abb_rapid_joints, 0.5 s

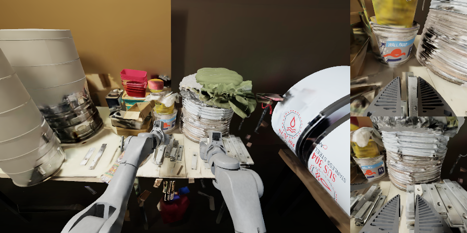R joints -62 12 -15 -131 -9 -61 -13, 600 -139 156, 87 -6 -49, -7 -100 0, 38. L joints 31 -3 9 -84 -9 48 1, 755 78 74, 80 -21 -57, -17 -98 12, 43. Base. Camera 51 27 670, 85 0 -53, 1 -100 1
T_ROB_R: MoveAbsJ [-61.5,12.0,-14.7,-131.0,-9.4,-60.6,-12.7], vmax, fine, tool0;
T_ROB_R: g_MoveTo 38.0;
T_ROB_L: MoveAbsJ [31.0,-2.7,8.8,-83.9,-8.5,47.8,1.5], vmax, fine, tool0;
T_ROB_L: g_MoveTo 43.1;
Set_base [0.0,0.0,0.0];

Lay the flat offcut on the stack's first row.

T_ROB_R: g_MoveTo 39.9;
T_ROB_L: MoveAbsJ [21.3,-3.5,17.8,-68.2,-14.0,44.3,13.5], vmax, fine, tool0;
T_ROB_L: g_MoveTo 43.7;
